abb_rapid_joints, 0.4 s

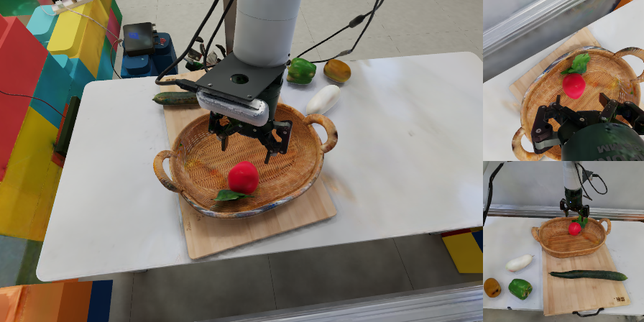R joints -130 -93 287 -50 164 73 194, 699 49 149, 21 -1 -98, 4 -100 1, 87. Camera 909 117 555, -42 -15 -89, -35 94 1
MoveAbsJ [-130.2,-93.0,286.8,-50.1,164.0,72.8,194.3], vmax, fine, tool0;
g_MoveTo 87.5;

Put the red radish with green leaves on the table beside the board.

MoveAbsJ [-132.0,-91.6,287.2,-52.8,163.0,68.4,191.0], vmax, fine, tool0;
g_MoveTo 88.4;
